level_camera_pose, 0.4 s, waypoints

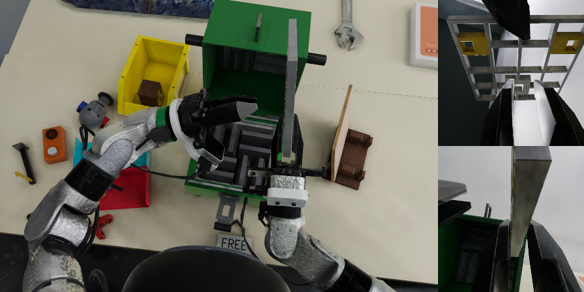R 98 438 227, 2 -53 85, 98 -15 -11, 10. L 42 423 247, 94 -35 4, 14 48 86, 14. Camera 683, 0 92 40, 100 0 0
R525610307502447585598485489010 L510606312594465504514548586014

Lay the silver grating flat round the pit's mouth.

R523610306499447585598485491000 L510605311593464503515547587014
